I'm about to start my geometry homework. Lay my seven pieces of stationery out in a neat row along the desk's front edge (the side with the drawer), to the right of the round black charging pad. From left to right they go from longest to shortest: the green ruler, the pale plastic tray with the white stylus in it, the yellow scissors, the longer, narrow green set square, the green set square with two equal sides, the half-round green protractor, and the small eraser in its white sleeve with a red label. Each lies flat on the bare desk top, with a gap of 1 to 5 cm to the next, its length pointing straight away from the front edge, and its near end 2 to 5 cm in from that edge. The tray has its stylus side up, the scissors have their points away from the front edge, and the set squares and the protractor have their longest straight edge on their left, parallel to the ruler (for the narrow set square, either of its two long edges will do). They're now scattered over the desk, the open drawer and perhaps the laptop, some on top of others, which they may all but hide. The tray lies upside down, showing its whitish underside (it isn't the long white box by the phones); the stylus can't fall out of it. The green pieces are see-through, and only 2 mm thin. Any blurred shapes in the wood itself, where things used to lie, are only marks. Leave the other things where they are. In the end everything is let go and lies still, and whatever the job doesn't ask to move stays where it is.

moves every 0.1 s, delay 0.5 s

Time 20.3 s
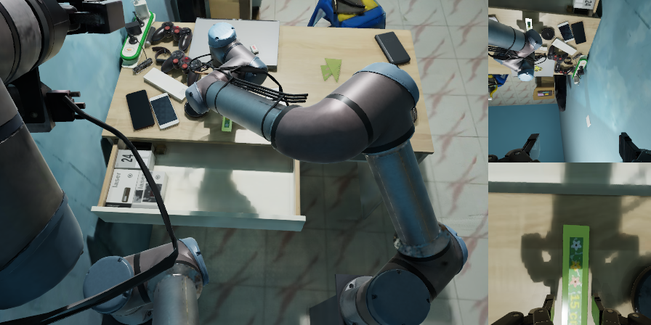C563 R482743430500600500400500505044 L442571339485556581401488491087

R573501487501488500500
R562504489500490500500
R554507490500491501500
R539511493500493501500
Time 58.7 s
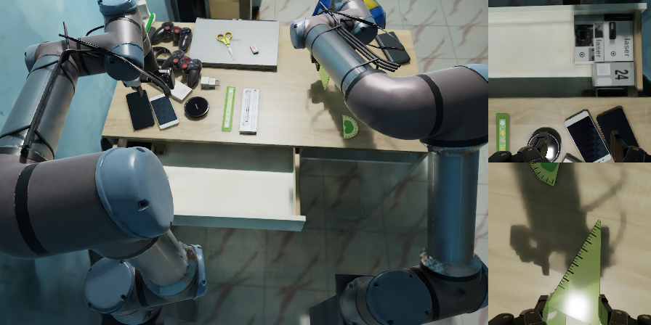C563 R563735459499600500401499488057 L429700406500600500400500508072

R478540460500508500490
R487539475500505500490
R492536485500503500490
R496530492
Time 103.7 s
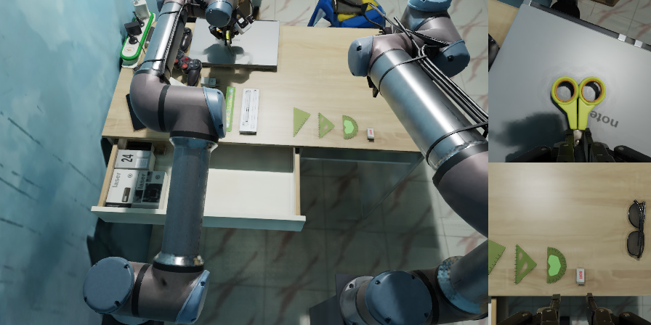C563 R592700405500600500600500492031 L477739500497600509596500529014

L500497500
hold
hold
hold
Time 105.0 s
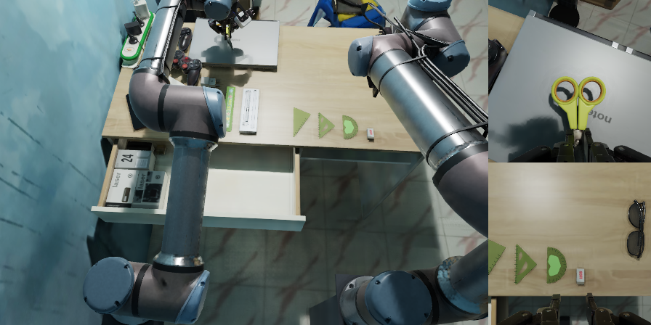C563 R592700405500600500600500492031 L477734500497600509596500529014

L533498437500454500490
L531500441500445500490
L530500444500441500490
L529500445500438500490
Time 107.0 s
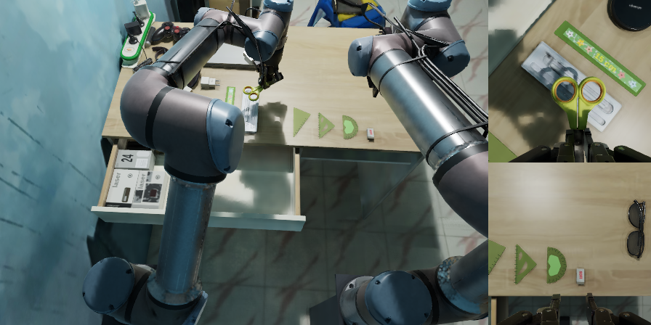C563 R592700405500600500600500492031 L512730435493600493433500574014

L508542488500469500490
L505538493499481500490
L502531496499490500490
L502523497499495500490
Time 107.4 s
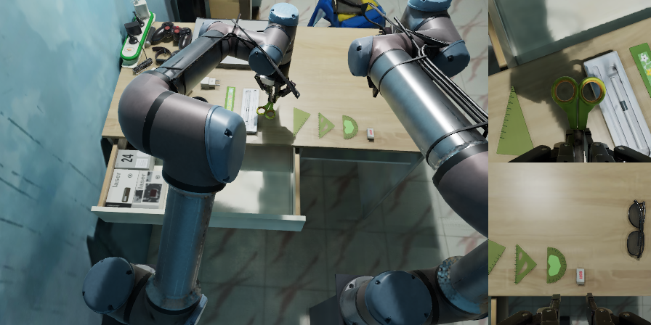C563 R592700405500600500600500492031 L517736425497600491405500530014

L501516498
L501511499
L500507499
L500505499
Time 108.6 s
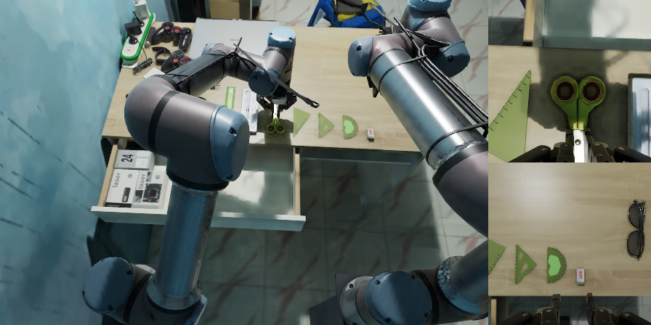C563 R592700405500600500600500492031 L519749421500600490400500503014

hold
hold
hold
L500500500500501500514
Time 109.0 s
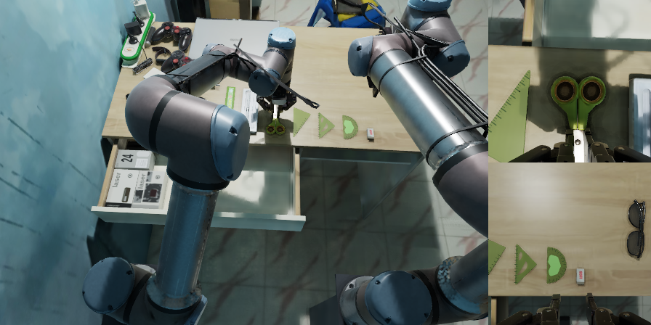C563 R592700405500600500600500492031 L519749421500599490400500503014

L500500500500501500513
L500500500500500500513
L500500500500500500513
L500483500500500500509
L500466500
L491442497
L483423495
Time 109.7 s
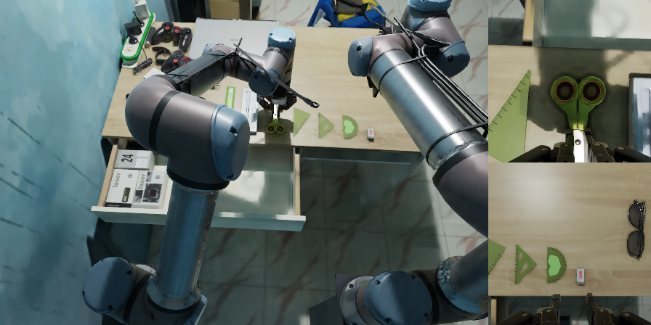C563 R592700405500600500600500492031 L519749421500599490400500503017

L463420488
L445422483
L428432477
L416441472
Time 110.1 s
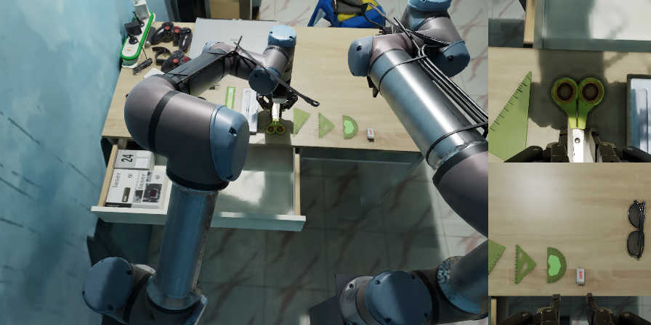C563 R592700405500600500600500492031 L519745421500599489400500503027

L409448470
L406451468
L404454467
L404454467
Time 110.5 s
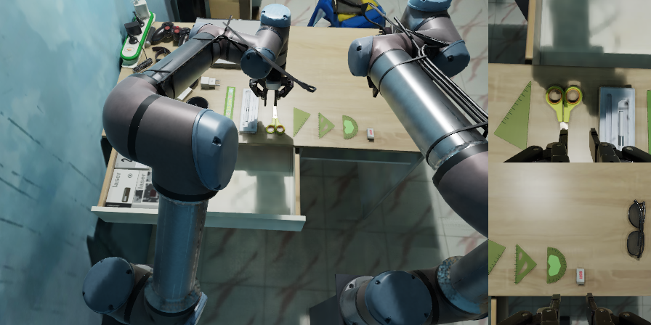C563 R592700405500600500600500492031 L510726419500599490400500503027

L403455467
L403455467
L405456467
L407457468
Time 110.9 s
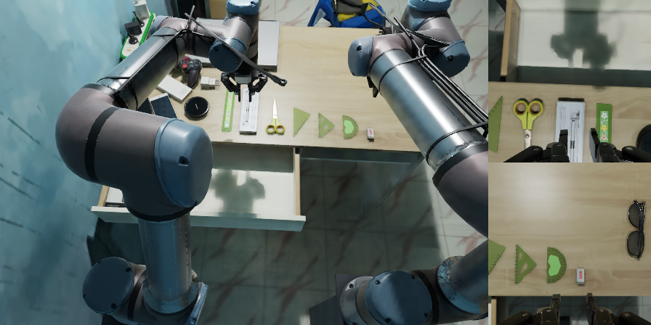C563 R592700405500600500600500492031 L488713412500599490400500503027

L413460470
L419462472
L428467475
L436470477
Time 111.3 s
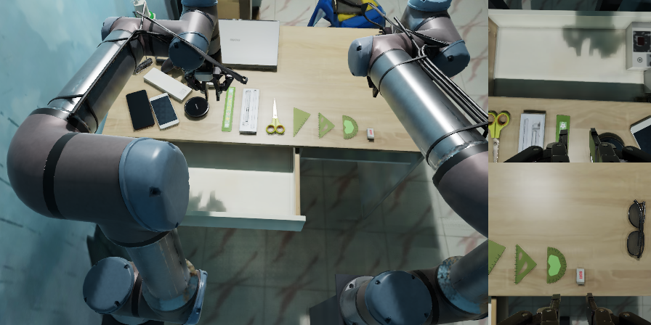C563 R592700405500600500600500492031 L467703406500599490400500503027

L447476481
L456480484
L470486488
L481491492
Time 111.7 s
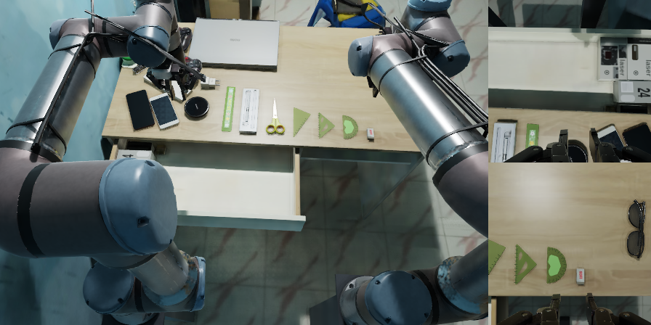C563 R592700405500600500600500492031 L446693399500599490400500503027

L489495495
L495498497
L497499498
hold
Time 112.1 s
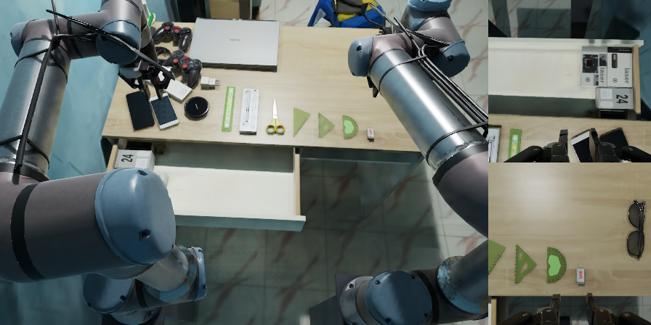C563 R592700405500600500600500492031 L431686394500599490400500503027

hold
hold
hold
hold
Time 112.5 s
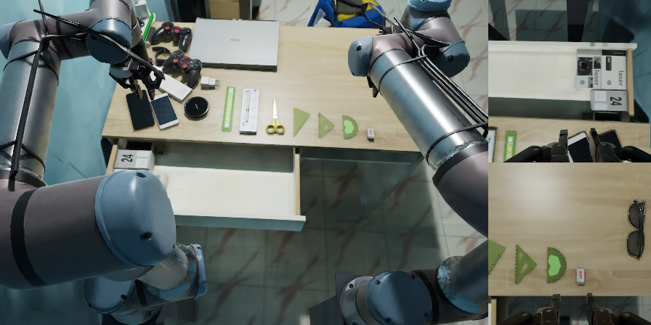C563 R592700405500600500600500492031 L428685393500599490400500503027

hold
hold
hold
hold
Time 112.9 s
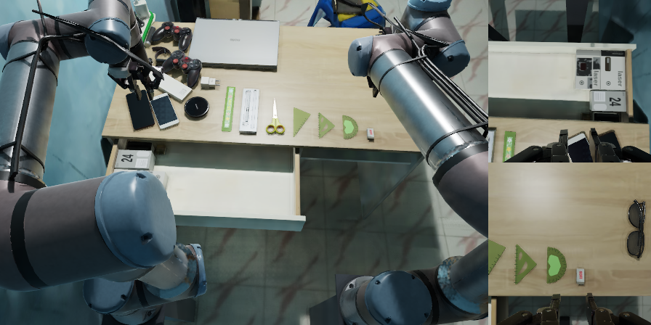C563 R592700405500600500600500492031 L428685393500599490400500503027

hold
hold
hold
hold
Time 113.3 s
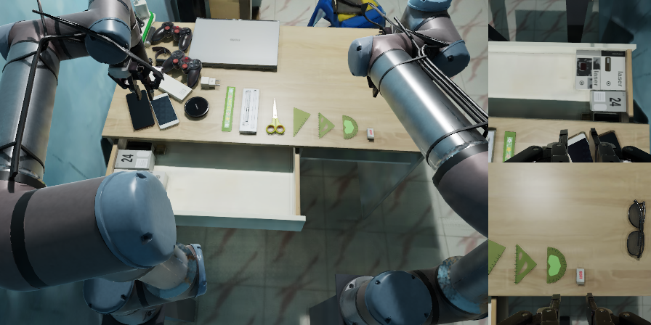C563 R592700405500600500600500492031 L428685393500599490400500503027

hold
hold
hold
hold
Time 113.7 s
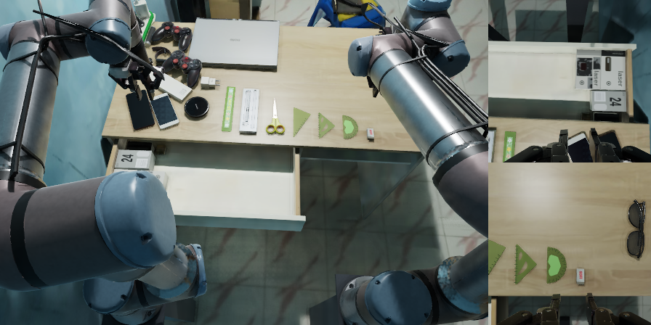C563 R592700405500600500600500492031 L428685393500599490400500503027

done
